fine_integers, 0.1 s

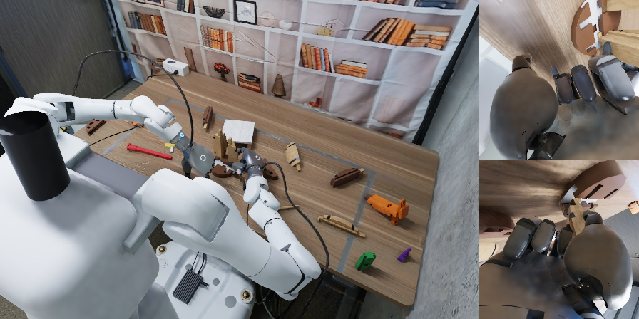R 510 -27 49, 11 70 -71, -99 16 0, 30, tips -60 -145 231, -60 -188 231, -28 -136 138, -7 -141 132, 7 -152 120. L 360 40 49, 19 24 -95, 36 -92 -16, 47, tips -69 138 222, -69 197 222, -32 148 126, -15 158 120, 5 162 111. Camera -231 -439 965, 60 31 -73, 46 -89 0
50983,-2693,4857,-16003,18680,6605,2968,-6044,-14474,23146,-6029,-18756,23146,-2823,-13622,13758,-680,-14101,13247,686,-15209,12037,36041,4046,4884,-28657,-5100,-3416,4703,-6937,13845,22194,-6927,19676,22200,-3180,14845,12558,-1524,15756,12018,461,16181,11102

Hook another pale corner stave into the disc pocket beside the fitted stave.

51569,-2739,4761,-16008,18694,6620,0,-6045,-14470,23147,-5999,-18682,23135,-2823,-13621,13760,-680,-14101,13247,686,-15209,12037,36033,4035,4893,-28649,-5117,-3434,4958,-6902,13918,22185,-6925,19672,22200,-3179,14842,12563,-1524,15756,12018,459,16184,11099
